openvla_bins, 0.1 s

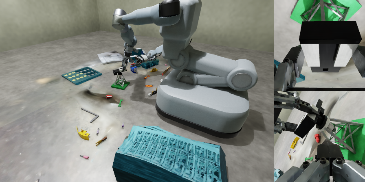R -57 -257 1495, -77 55 -33, -18 31 93, 0. L -147 -215 1422, -35 83 43, 27 53 -81, 60. Camera 770, 1 -84 -54

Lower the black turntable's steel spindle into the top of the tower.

128 128 128 128 128 128 0 128 128 128 128 128 128 185
